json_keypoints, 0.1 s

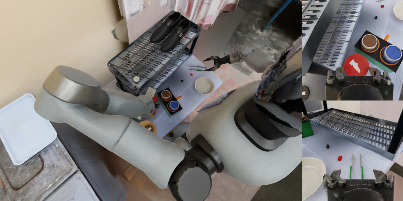R 359 -488 50, 55 60 -58, 74 -68 0, 86. L 337 55 190, 23 -36 -90, -89 -45 -5, 67. Camera 88 256 1091, 27 -21 -94, -62 -79 0
{"right": {"points": [292.5, -559.9, 119.6, 319.7, -451.7, 50.5, 397.8, -523.4, 50.3]}, "left": {"points": [309.4, 98.7, 298.1, 297.9, 35.8, 187.6, 375.5, 74.7, 191.5]}}

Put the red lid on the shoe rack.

{"right": {"points": [292.8, -559.5, 119.6, 320.0, -451.5, 50.5, 397.9, -523.0, 50.3]}, "left": {"points": [307.9, 94.1, 312.9, 301.5, 32.9, 203.1, 369.1, 67.1, 206.3]}}
